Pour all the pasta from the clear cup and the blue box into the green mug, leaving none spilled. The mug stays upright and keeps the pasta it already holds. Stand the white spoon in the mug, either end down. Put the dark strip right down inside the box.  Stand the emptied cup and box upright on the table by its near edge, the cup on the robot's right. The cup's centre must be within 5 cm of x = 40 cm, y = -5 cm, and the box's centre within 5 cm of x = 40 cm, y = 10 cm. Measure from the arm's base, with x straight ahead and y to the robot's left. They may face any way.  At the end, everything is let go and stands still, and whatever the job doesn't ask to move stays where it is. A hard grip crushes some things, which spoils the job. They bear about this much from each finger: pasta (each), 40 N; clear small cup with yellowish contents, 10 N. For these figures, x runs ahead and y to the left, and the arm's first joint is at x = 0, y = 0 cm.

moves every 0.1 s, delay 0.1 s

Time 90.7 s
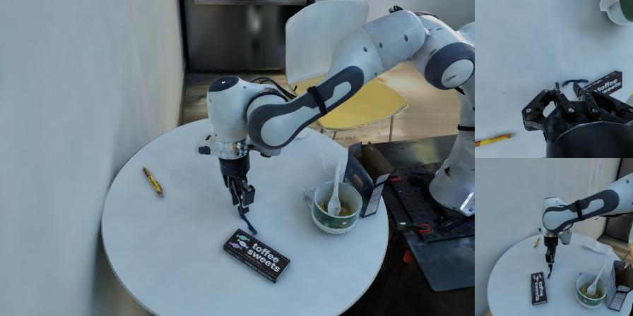C544 R503727434512598482546479414041e608628467

R501510498
R501508498
R501506498
R501505499
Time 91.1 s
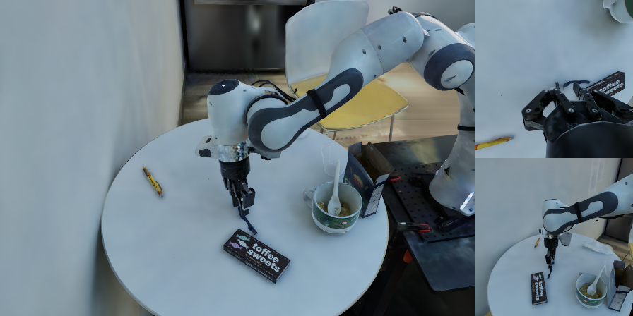C544 R503729434513598482546479414041e608628467

R501504499
R502503499
R502501499
R502499500
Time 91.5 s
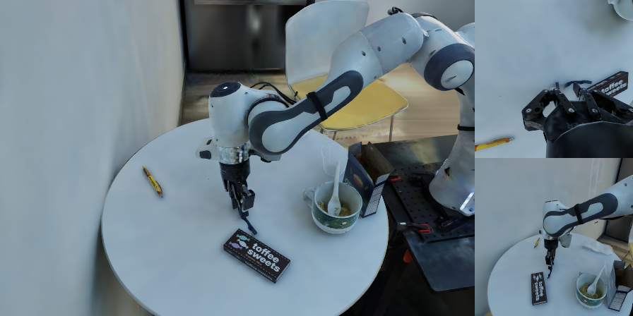C544 R503730434511598482546479414041e608628466

R502497501
R502496501
R502497502
R501498501
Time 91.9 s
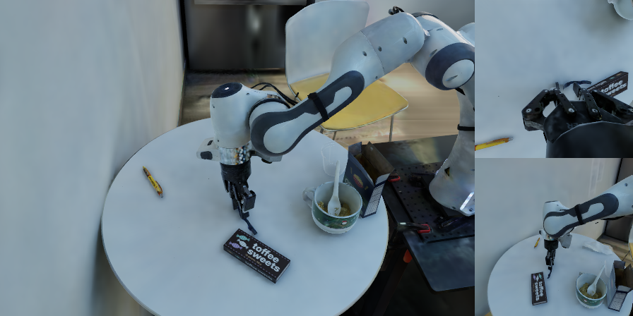C544 R503730433511598482546480414041e609628466

hold
hold
hold
hold
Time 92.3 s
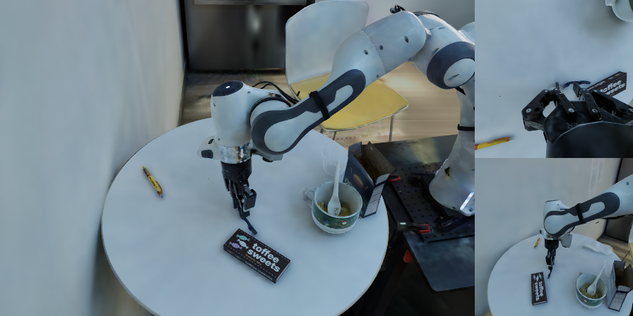C544 R503729434510598482546480414041e609627466

hold
hold
R499501500499500500460
R499500500499500500460
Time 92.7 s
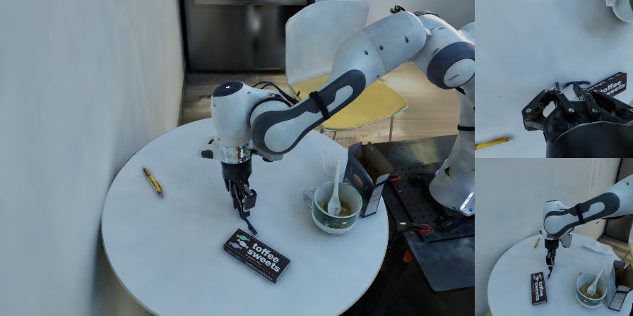C544 R503730434510598482547480414040e609627466

R499497500500500500463
R499494501500500500473
R499485500500500500483
R500477501500500500488
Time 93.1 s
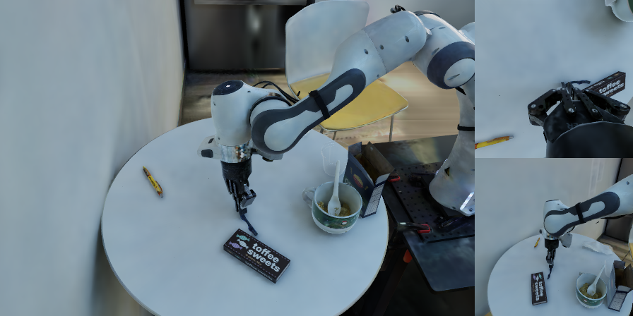C544 R503728433510598482547479414011e610627466

R501469502501500500491
R501463503501500499494
R507456505503501500500
R512452507504501500500
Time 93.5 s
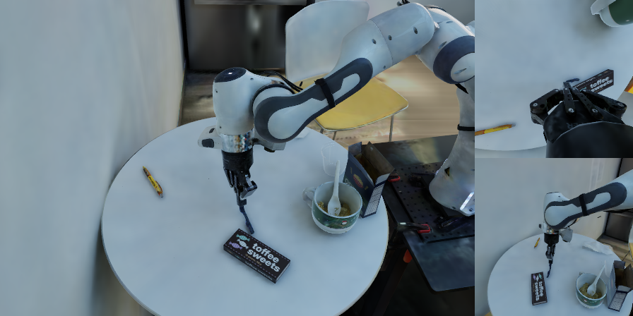C544 R503719433509598481548479415002e613623467

R525447510507502502500
R537444513510503503500
R551446518512504504499
R563447520514505504499
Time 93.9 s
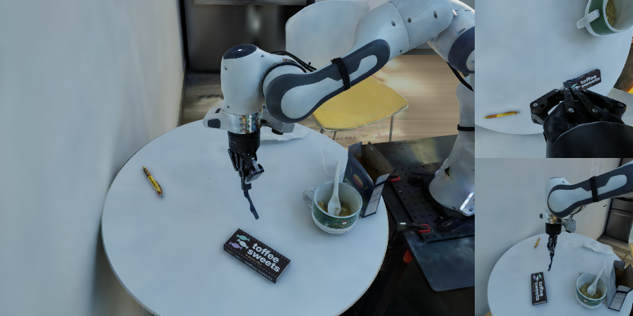C544 R507705434505598483549483414002e620617468

R571451523514506505499
R574454525514506505499
R576457526514506506499
R575460527514506507499
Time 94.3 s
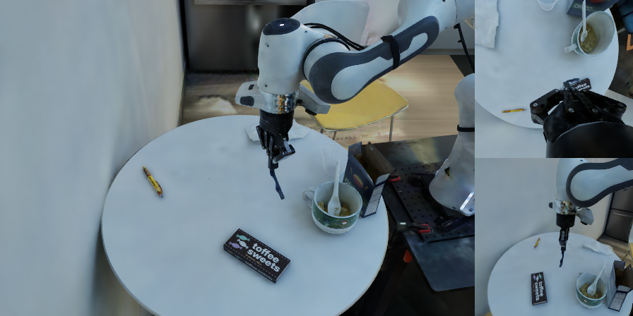C544 R524690437501600493547494412002e639605470

R569466525513506507499
R562471523511505507499
R556474521511505506499
R540482516509504505499
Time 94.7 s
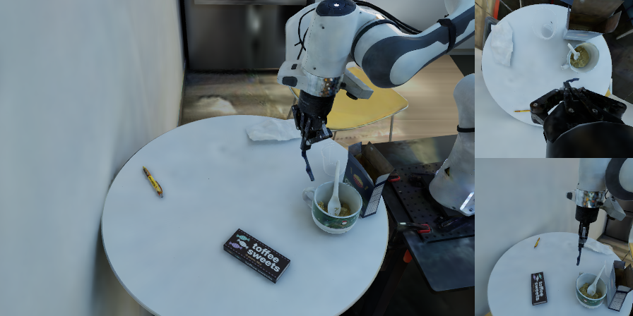C544 R542679442496600502544504410002e659599476

R538483516510504505499
R538482516510504505499
R542480517511505505499
R534482514509505505499
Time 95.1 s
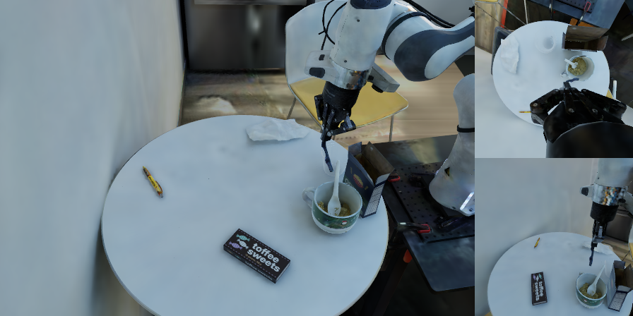C544 R554675445493599507543509410002e672598479

R536481515510505506499
R538482517510505506499
R540483517511505506499
R533485515510504506499
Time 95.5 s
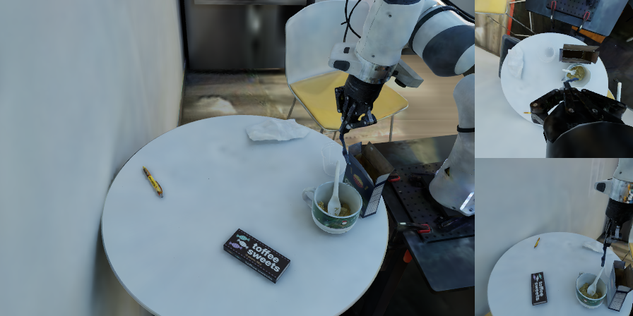C544 R564671447490599512542515410002e683599482

R529487515509504506499
R525490514509504506499
R522492514508505505499
R519492512508505505500
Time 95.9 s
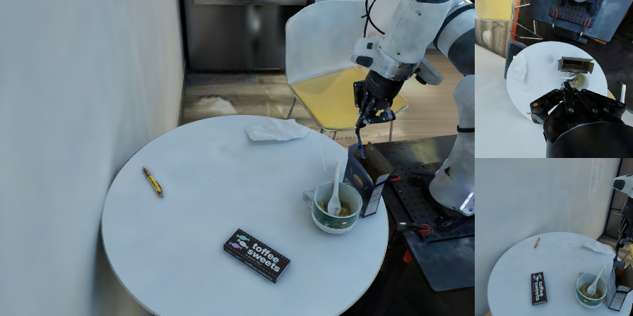C544 R573669449488598516541519411001e693601485

R515492511508505505500
R511492510508504505500
R509493510507504504500
R508493509507504504500
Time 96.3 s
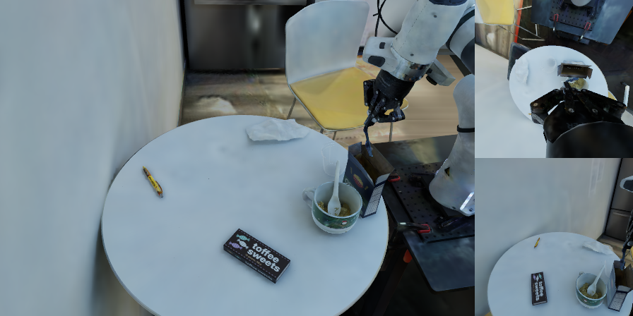C544 R578669451486597518539522411000e698603486

R508494509507504504500
R508494509507504504500
R506493508507504504500
R503492508506504504500
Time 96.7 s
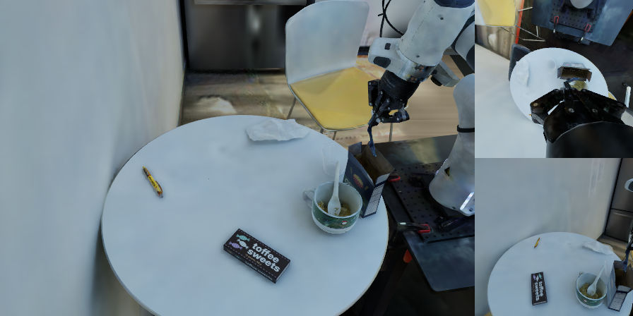C544 R581669451486597519539523411001e700604487

R501491507506504504500
R499491507506504504500
R499492506506504503500
R498492506506504503500
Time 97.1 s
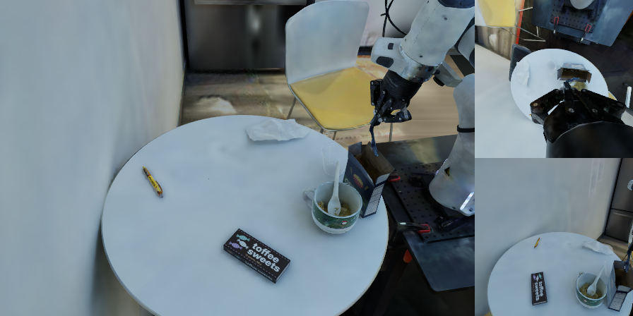C544 R582669452485597520539524411001e702605487

R499493504505503503500
R498493502503502502500
R498494502
R498496501
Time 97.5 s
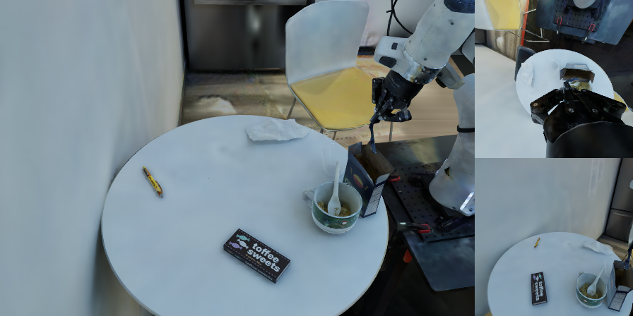C544 R582668453483595525536529411001e702605487

R498498501
R498499500
hold
hold
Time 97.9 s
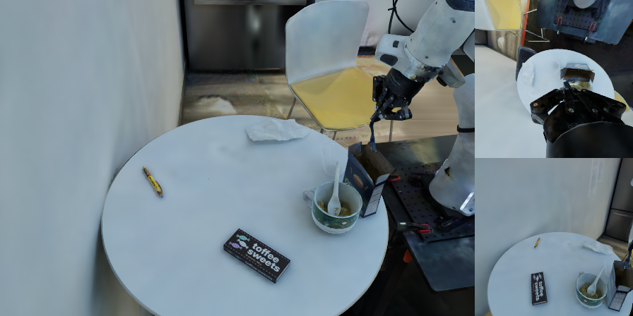C544 R582667453483595525535530411001e702605487

R498501501
R498501500
R499501500
hold
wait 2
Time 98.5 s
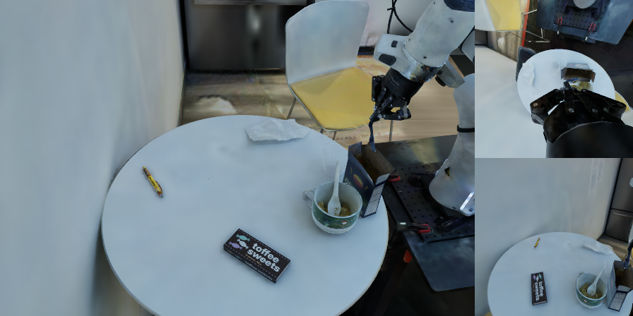C544 R581667453483595525535529411001e702604487

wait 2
R500503500
R500506500
R500516500
R499526500
R499539499
R497549499
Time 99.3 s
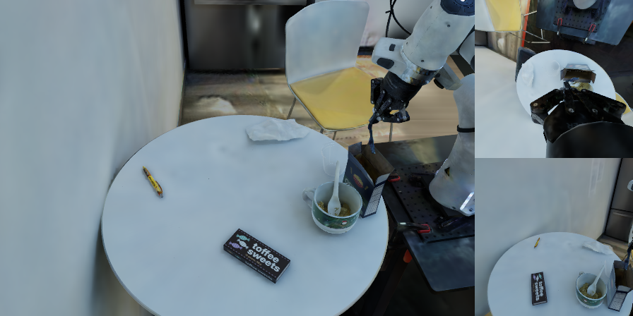C544 R581670453485595525535529411001e701604487

R498542499
R498544499
R498545499500502503500
R498537499500502503500
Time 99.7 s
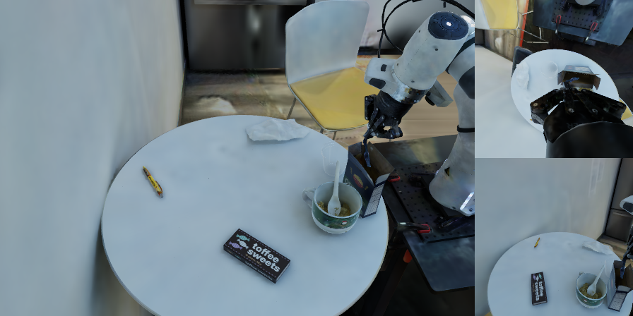C544 R580682453486596525537529411001e699603486

R498538500500502503500
R498535500500501503500
R498529501500501503500
R499527501500501503500
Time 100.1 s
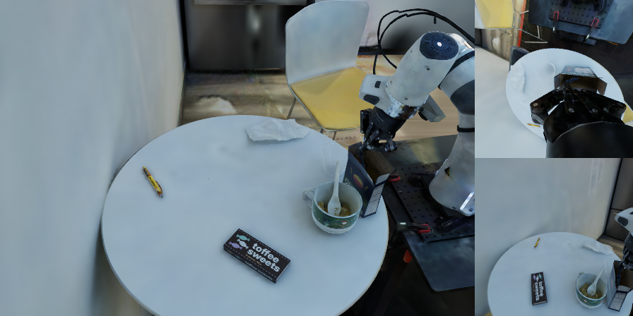C544 R580692452486596525536528411001e697602485

R499525500500501503500
R499523500500501504500
R499518500501501504500
R499516501501501503500
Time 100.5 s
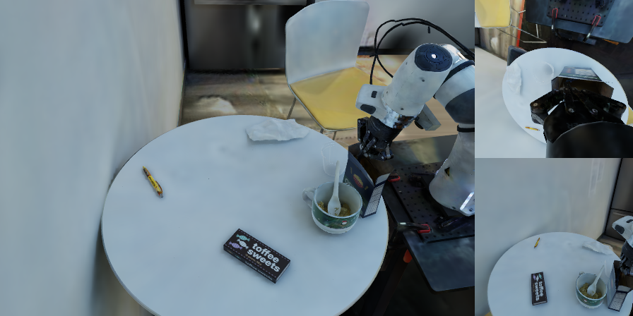C544 R580698452486596524536528411001e695602484

R499514501501501503500
R499514501500501503500
R499515500500501503500
R500512500500501503500
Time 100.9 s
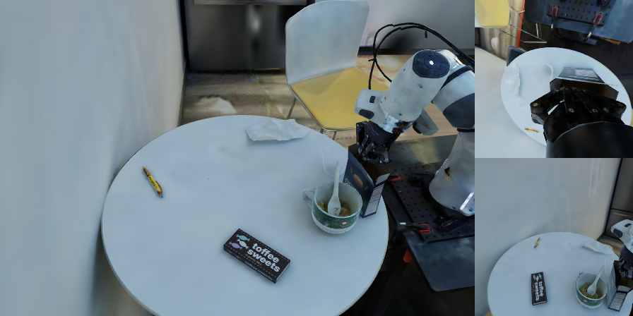C544 R579701452486596525536528411001e693601483

R500512500500501503500
R500511500500501504500
R500510501500501504500
R500508501500501504500
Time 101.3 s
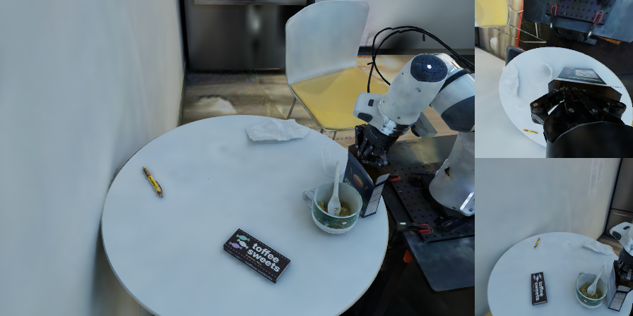C544 R579703452486596525536528411001e692601483

R500506501501501503500
R500505501501501503500
R500505501500501503500
R500504501500501503500
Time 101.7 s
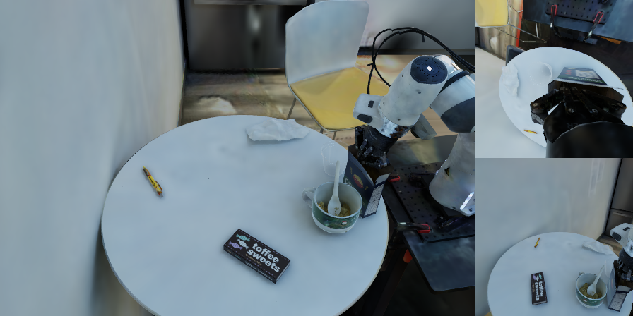C544 R579704452486596525536528411001e692601483

R501504501
R501502501
hold
hold
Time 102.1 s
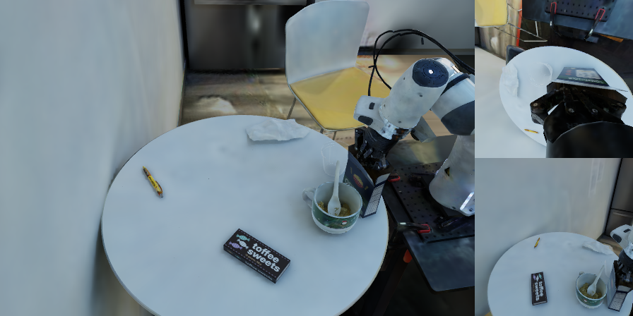C544 R579705452484596525535529411001e692601483

R501498501
R501498501
hold
hold
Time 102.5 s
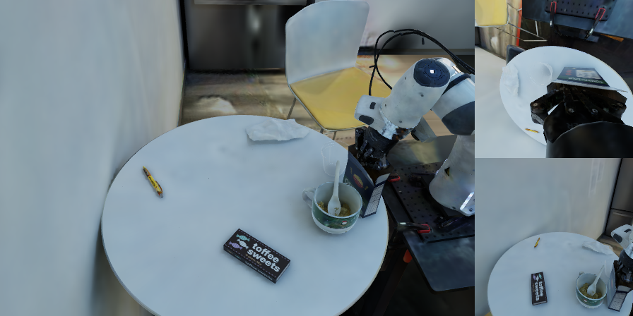C544 R579705453484595525534529411001e693601483

hold
hold
R500500499500499500514
R500500499500499500512
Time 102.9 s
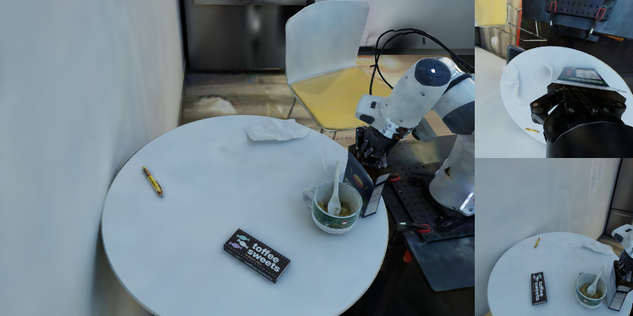C544 R579705453484595525534529411002e693601483

R500499499500499500509
hold
R500493500
R501487500
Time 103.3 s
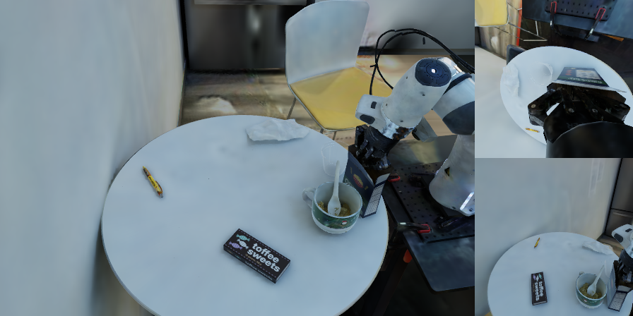C544 R579705453483595525534529411012e694601483

R501477500
R503468501
R504459501
R504454500
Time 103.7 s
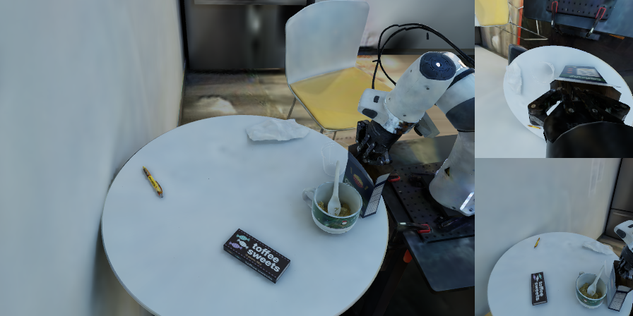C544 R579700453481595525533530411012e696602484

R503452497500499497500
R502451495499499496500
R493451489499499496500
R485452484498498495500
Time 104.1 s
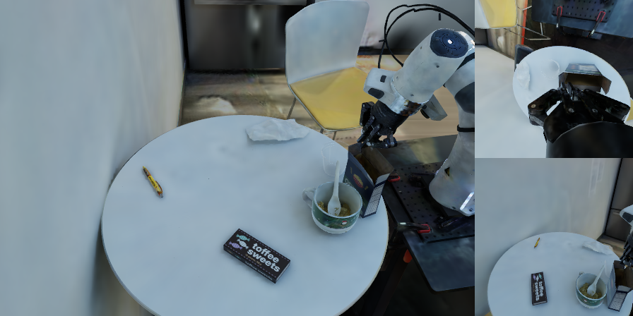C544 R578686455480594527532533411012e700604485

R476458479498498495500
R468464476498498494500
R469476477498499493500
R473484480498499492500
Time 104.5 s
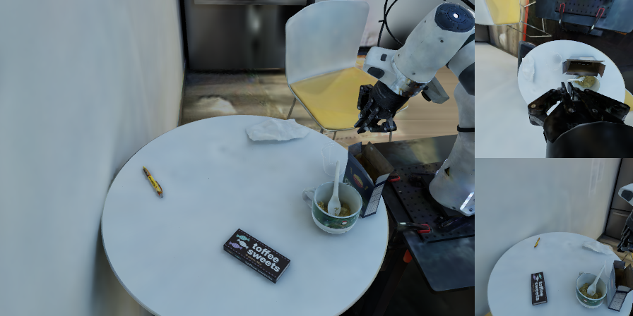C544 R572673451478594527532533411012e697603484

R482493485499499492500
R489497490499499493500
R495499493499499494500
R498499495499499495500
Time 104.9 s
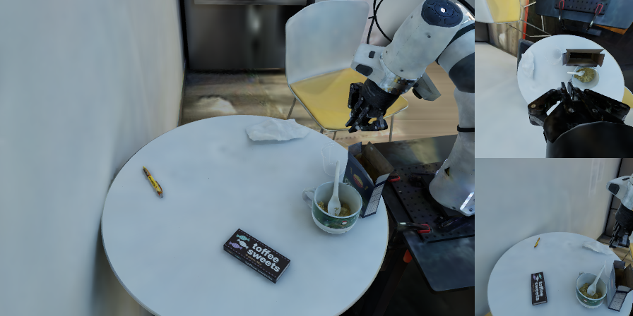C544 R567670448480594527533532411012e690600482

R500499496499499495500
R501499496499499495500
R500500495498499495500
R499501496498499497500
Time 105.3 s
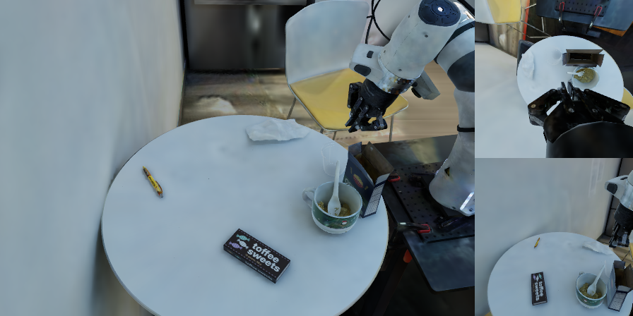C544 R567670448481595527534532411012e689600481

R499501497
hold
hold
hold
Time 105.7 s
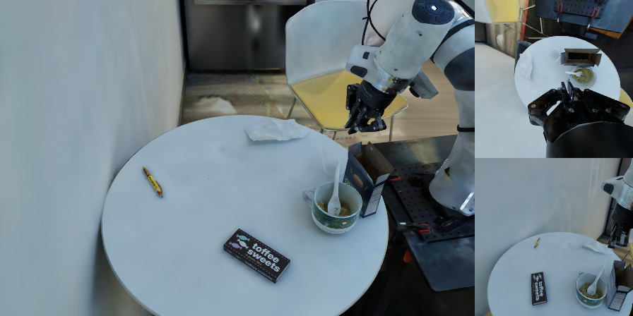C544 R566670447484595525535530411012e687600481

hold
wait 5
R501500501500500500540
R501500501500500500540
R501501501500500500540
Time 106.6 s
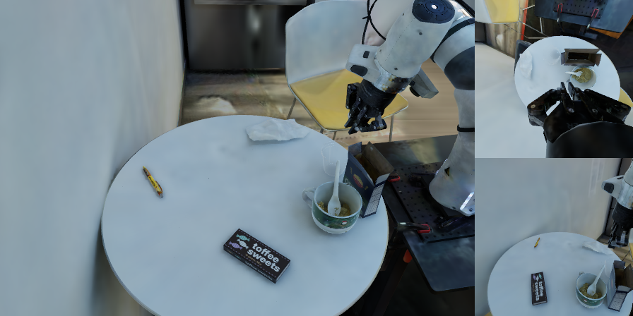C544 R566670447483595525535529411020e687600481

R501501500500500500540
R501501500500500500540
R501502500500500500540
R501502500500500500535
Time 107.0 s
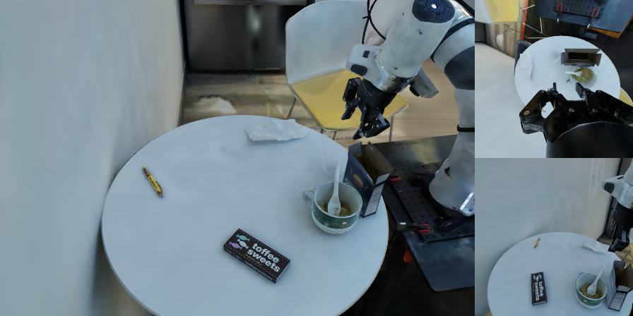C544 R566670447483595525535529411058e687600481

R501501500500500500525
R501501500500500500516
R501501500500500500506
hold
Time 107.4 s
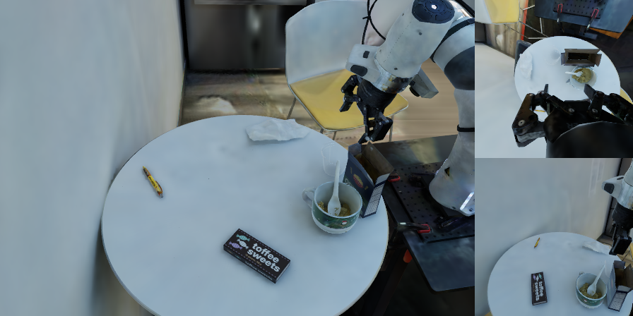C544 R566670447484595525535529411088e687600481

hold
hold
hold
hold
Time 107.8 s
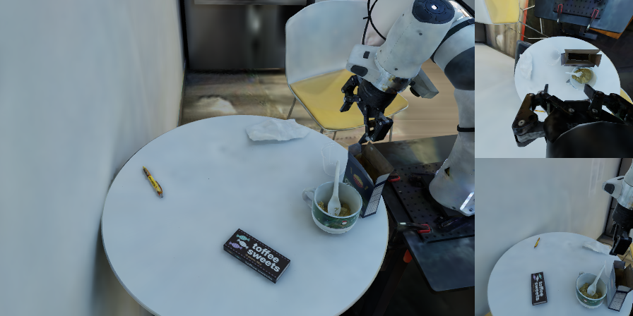C544 R567670447484595525535529411088e687600481

hold
hold
hold
hold
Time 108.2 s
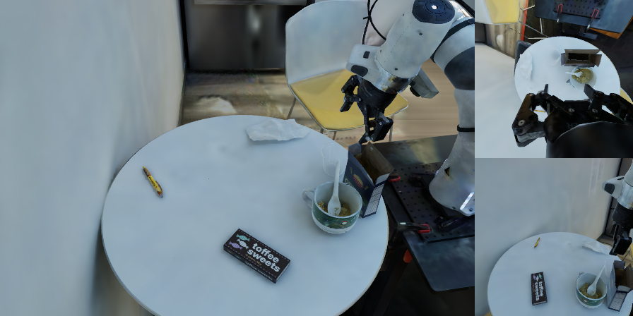C544 R567670447484595525535529411088e687600481

hold
hold
hold
hold
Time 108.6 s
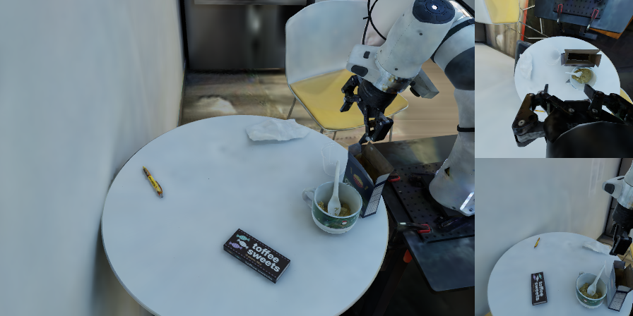C544 R567670447484595525535529411088e687600481

done
